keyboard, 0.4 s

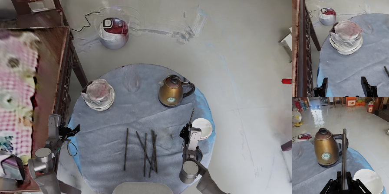R 219 1086 402, 13 34 93, 98 7 -16, 11. L -374 1093 408, 17 59 79, 98 -3 -19, 70. Camera 1358, 0 89 46, 100 0 0

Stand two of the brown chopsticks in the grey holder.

R> d30 r10 s21 i6 e1 l1 x11
